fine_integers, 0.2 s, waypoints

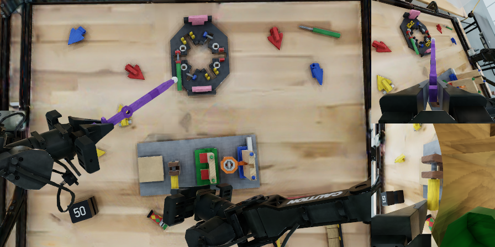R -110 40 72, 22 69 -69, 7 -71 -70, 15. L 35 175 189, 35 -76 -55, -38 -65 66, 10. Camera 3 -4 870, 5 3 -100, 0 -100 -3
-11017,4047,7231,-23459,279,-2917,1547,3549,17518,18863,22033,-2572,6212,996

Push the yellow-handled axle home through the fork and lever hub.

-11457,4048,7288,-23469,280,-2935,0,3551,17516,18867,22031,-2571,6213,0
